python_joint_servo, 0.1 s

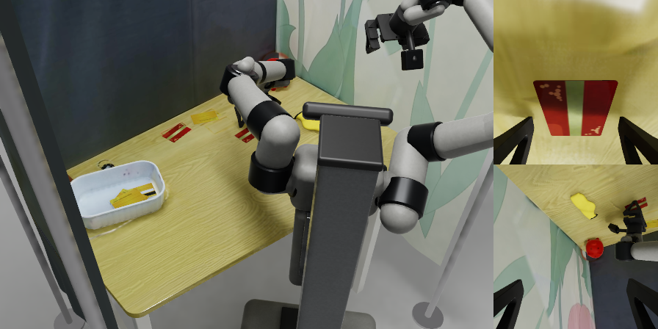R joints -24 127 58 -115 58 -73 -86, 309 -92 440, 47 17 -87, -34 94 1, 89. L joints -83 26 -86 -65 29 84 -65, 483 260 17, -27 19 -94, -58 -81 0, 73. Torso joints 429. Base. Camera -796 81 1031, 73 11 -67, 15 -99 0
right.servo_j([-0.415, 2.215, 1.007, -2.014, 1.016, -1.277, -1.500])
right.gripper.move(0.089)
left.servo_j([-1.455, 0.453, -1.501, -1.142, 0.501, 1.460, -1.141])
left.gripper.move(0.073)
torso.move(0.429)
base.move(0.000, 0.000, 0.000)

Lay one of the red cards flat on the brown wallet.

left.servo_j([-1.446, 0.453, -1.493, -1.142, 0.503, 1.460, -1.128])
